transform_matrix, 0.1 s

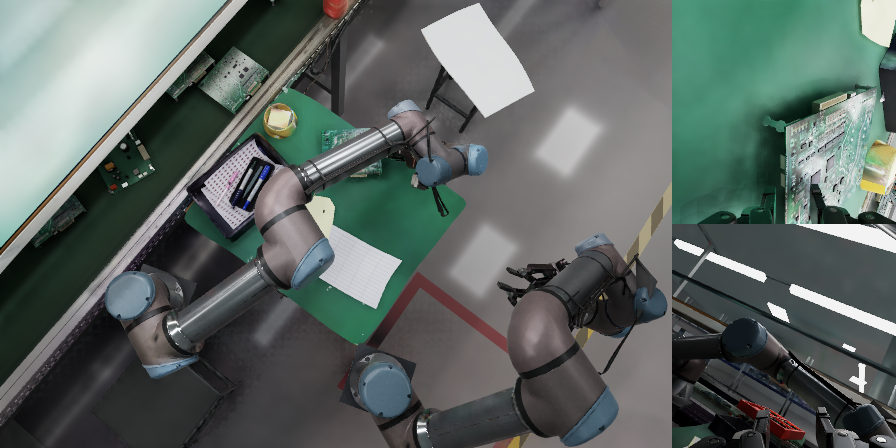R 331 -502 229, 0 97 23, 87 -11 49, 36. L 598 -115 29, 4 78 -63, -26 61 75, 27. Camera 65 -165 1467, 20 7 -98, 34 -94 1
right matrix: -0.500 0.866 -0.002 0.331 -0.199 -0.112 0.973 -0.502 0.843 0.487 0.229 0.229; gripper: 0.036
left matrix: -0.966 -0.256 0.038 0.598 -0.132 0.613 0.779 -0.115 -0.223 0.748 -0.626 0.029; gripper: 0.027

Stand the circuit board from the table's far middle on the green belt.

right matrix: -0.500 0.866 -0.002 0.331 -0.199 -0.112 0.974 -0.502 0.843 0.487 0.228 0.229
left matrix: -0.965 -0.259 0.042 0.599 -0.131 0.616 0.777 -0.110 -0.227 0.744 -0.628 0.032
